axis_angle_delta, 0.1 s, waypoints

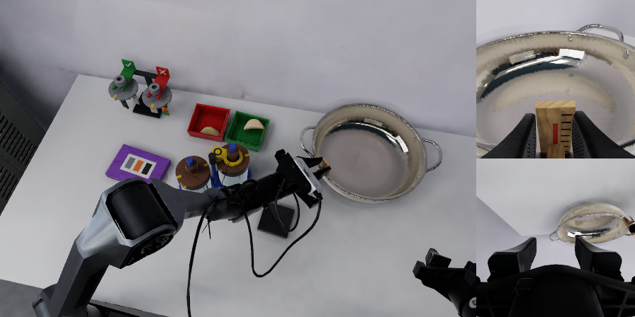R 212 -331 212, 67 -11 -73, 16 99 -1, 54. L 407 -122 106, 63 -75 -18, -77 -64 0, 21. Camera 22 -10 796, 47 10 -88, 20 -98 0

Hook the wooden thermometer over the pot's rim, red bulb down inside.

right position: 0.0 0.1 0.0; rotation: 0.51 -0.66 -0.56 0.4; gripper: 5.4
left position: 0.1 -0.2 -0.9; rotation: 0.74 0.46 0.49 0.9; gripper: 0.0
